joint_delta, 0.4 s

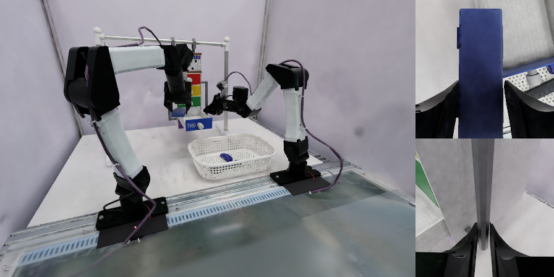R joints 18 103 49 56 -27 0, 451 -83 183, 71 70 3, 70 -72 1, 12. L joints -48 76 80 -53 -21 -23, 259 99 245, 67 -20 -72, -28 -96 0, 52. Camera -499 243 456, 86 -30 -40, -33 -94 0

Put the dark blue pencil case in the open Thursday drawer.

R500500500500500500488 L439634642446378353460
